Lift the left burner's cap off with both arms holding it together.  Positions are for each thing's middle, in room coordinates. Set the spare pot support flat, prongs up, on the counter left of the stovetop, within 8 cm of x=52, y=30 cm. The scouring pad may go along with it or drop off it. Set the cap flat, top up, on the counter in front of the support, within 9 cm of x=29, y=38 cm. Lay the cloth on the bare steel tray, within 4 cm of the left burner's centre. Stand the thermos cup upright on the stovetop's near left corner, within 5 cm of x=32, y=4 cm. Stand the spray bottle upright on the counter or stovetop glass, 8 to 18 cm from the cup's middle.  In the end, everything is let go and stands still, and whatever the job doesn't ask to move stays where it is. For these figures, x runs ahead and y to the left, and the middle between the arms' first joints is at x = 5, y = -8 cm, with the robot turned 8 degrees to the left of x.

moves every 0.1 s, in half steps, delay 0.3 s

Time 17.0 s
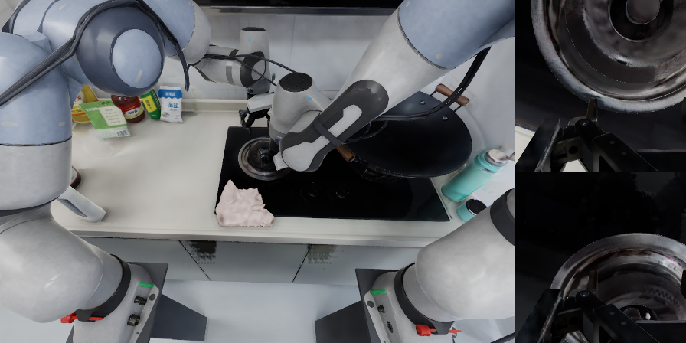C553 R512661376495599514406500466074e572518306 L498663417505599486406500466073e438541337

L495496495
L497496495
L497496495
L497496495
L497496495
R496518501 L495516491
R493534503 L496532487
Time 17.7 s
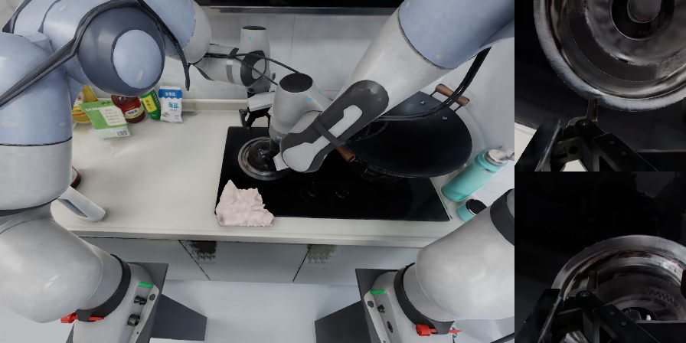C553 R512662376495599513406500466074e572518306 L498662417505599486406500467073e438541337

R491538503 L496534487
R485546504 L500540490
R481550507 L503540494
R480550509 L506542499
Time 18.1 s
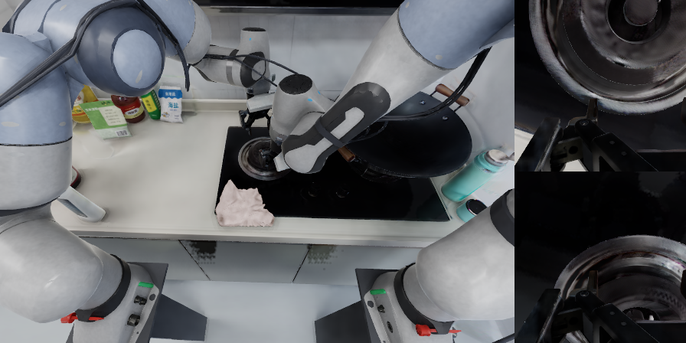C553 R513663376497599515406502466074e571518307 L497664415504599484405498467073e438541337

R480542511 L508536501
R479536517 L508534503
R476534520 L510532504
R478530523 L510530504
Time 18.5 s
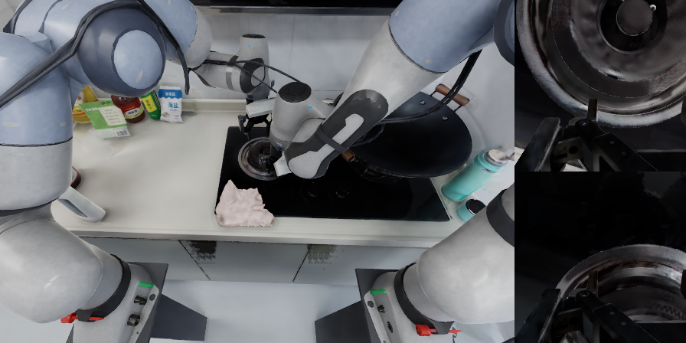C553 R513667375496599515406502466074e570520310 L497667413503599484405498467073e438541337

R478532523 L510532502
R478534523 L512532500
R478532523 L512530500
R479530519 L512526504
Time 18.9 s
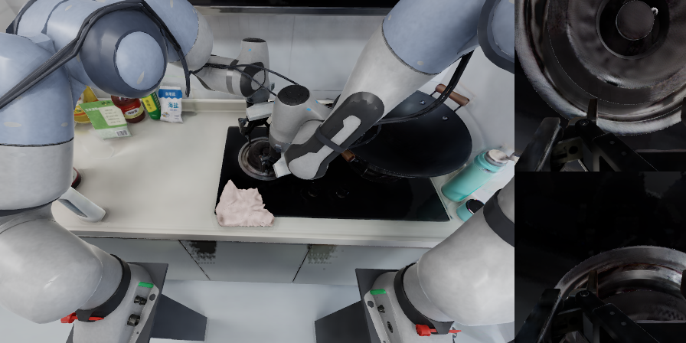C553 R513669376496599514406502466074e569521312 L497669412503599484405498468073e438542337

R479526517 L509522506
R482522513 L509520509
R484520514 L507520509
R484520512 L509520509
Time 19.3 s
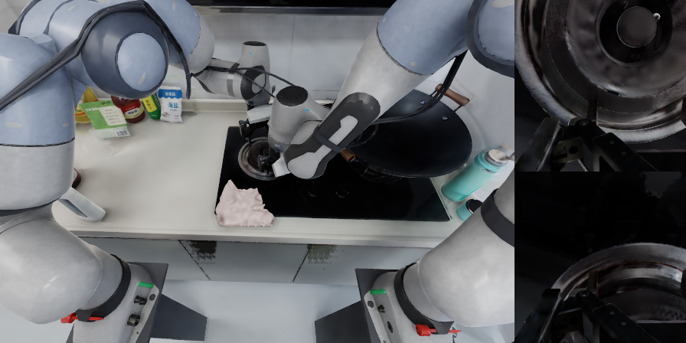C553 R512670377496599514406501466074e569522313 L497671411503599484405498468073e439542337

R484520512 L507518507
R486520512 L505512505
R489516508 L504506501
R493510505
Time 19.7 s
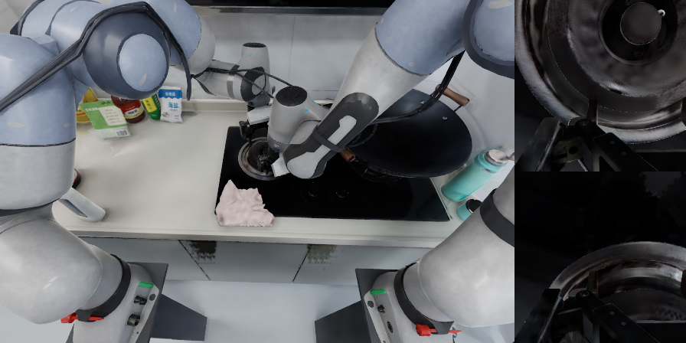C553 R511671378496599514406501466074e568523315 L498672412504599486405500468073e439543338

L502498502
R500496500 L502496502
R502492498 L502496502
R502492498 L502496502
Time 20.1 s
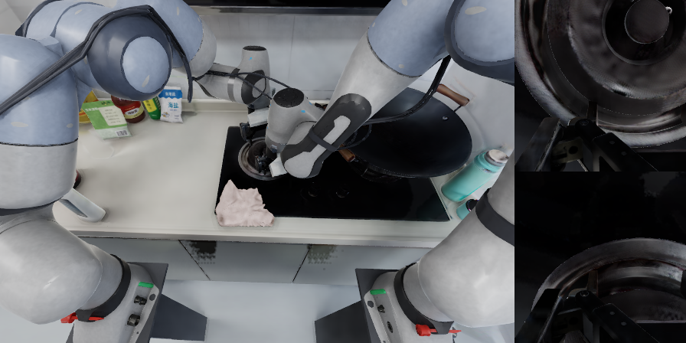C553 R510674379495599513406500466074e568525317 L498674412505599486405500468073e439543338

R505492497 L502496502
R505492497 L502496502
R505492497
R505492497
R505494497
R505496495
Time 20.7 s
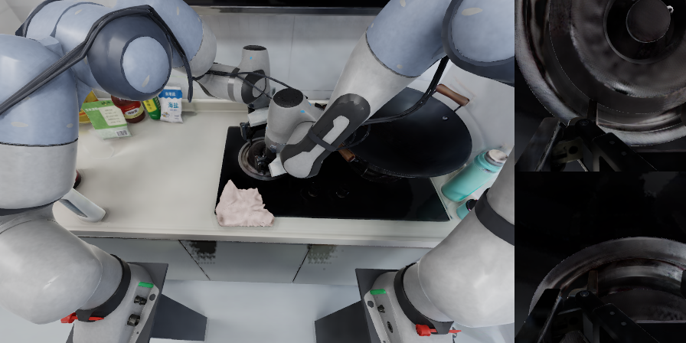C553 R510674379495599513406500466074e568525318 L499673412505599486405500468073e439543338

R505498495
R505500493
R505500495
R503500494
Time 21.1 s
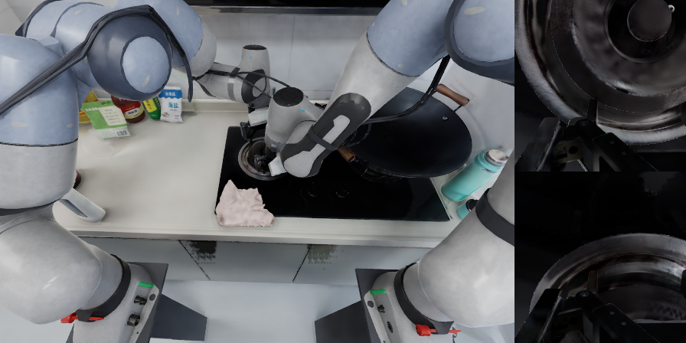C553 R509673380495599514406500466074e568525317 L499673412505599486406500467073e439543338

hold
hold
hold
hold
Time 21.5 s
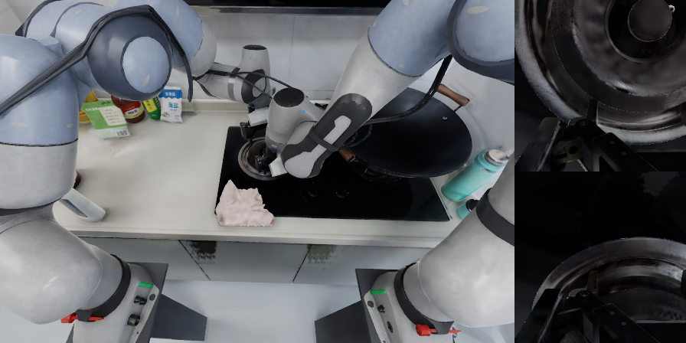C553 R510673379495599513406500466074e568525317 L499673412505599486406500467073e439543338

hold
R500500502500500500494 L498500498500500500495
R500500502500500500494 L498500498500500500495
R500500502500500500494 L498500498500500500495
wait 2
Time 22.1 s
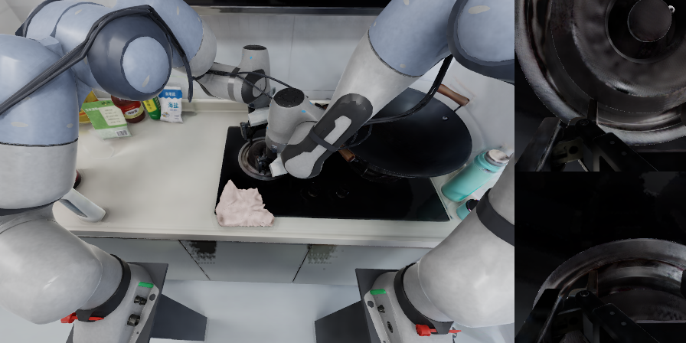C553 R510673379495599513406500466069e568525317 L499673412505599486406500467068e439543338

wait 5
R500500502500500500495 L498500498500500500494
R499500504500500500495 L498500498500500500494
R499500504500500500489 L499498496500500500490
R499498506500500500493 L501498494500500500495
R497498508500500500489 L501498492500500500490
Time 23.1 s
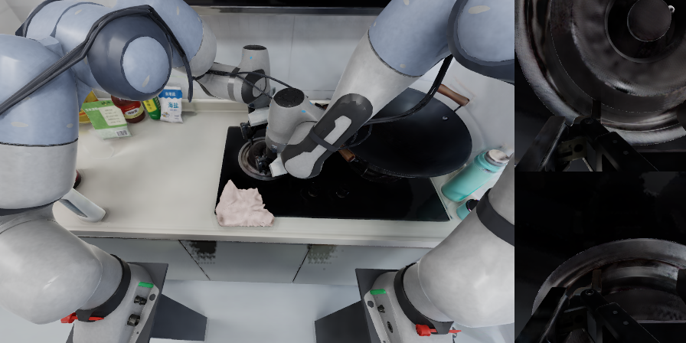C553 R510673379495599513406500466064e568525317 L499673412505599486406500467062e439543338

R498498512500500500494 L502496488500500500494
R498498514500500500495 L502496486500500500495
R497496518 L505496481
R497496518 L505496481
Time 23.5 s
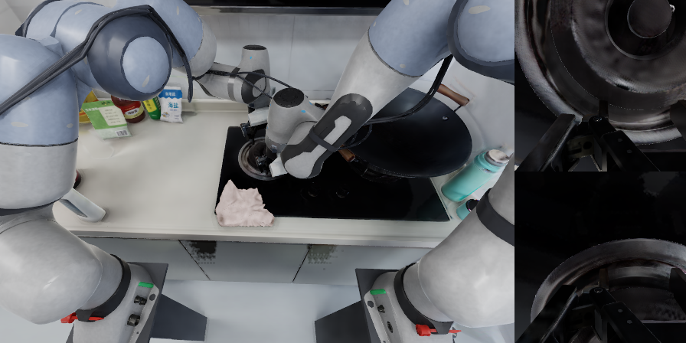C553 R510673378495599513406500466053e568525317 L498673413505599487406500467052e439543338

R497496518 L505496481
R497490518 L505490481
R497484518 L505484481
R497472518 L505472481
R495460517 L503462480
R495450519 L503452482
R494442521 L501446482
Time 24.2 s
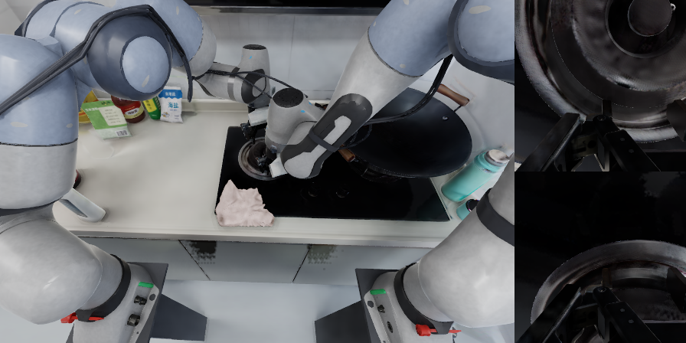C553 R510673378496599513406501466052e568524316 L499673413505599487406500467052e439543338

R495452519 L501456482
R495464517 L501470480
R495476515 L502484476
R496482513 L502492476
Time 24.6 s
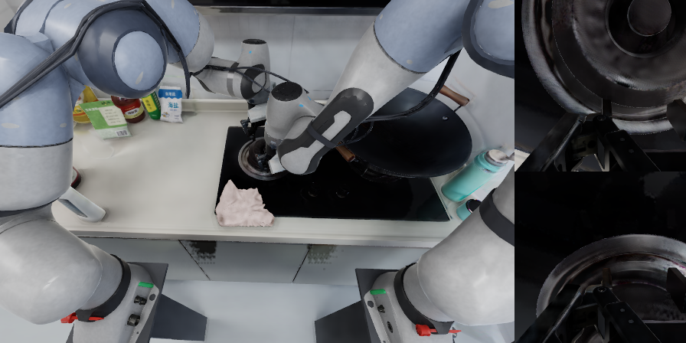C553 R510668379497599513406502467052e569523314 L499667413505599488406501467052e439541336

R495484515 L504492476
R495484517 L504492478
R497484518 L506492479
R495484517 L506492479
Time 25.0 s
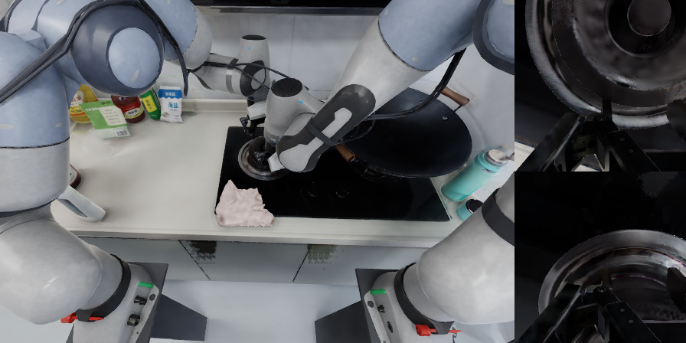C553 R510667378497599512406501467052e569522313 L498666413505599488406501466052e438540336

R495484517 L506492479
R495484517 L506492479
R495484517 L506492479
R495484517 L506492479
R495484517 L506492479
R495484517 L506492479
R495484517 L506492479
R483478516505500505500 L494486475494502501500
R471474516507500505500 L483482469492502501500
R449466512509500506500 L462474461490502498500
R432460509511500506500 L449468455488502498500
R418458509511502506500 L435466451488504496500
R409458510511502506500 L429466448489504494500
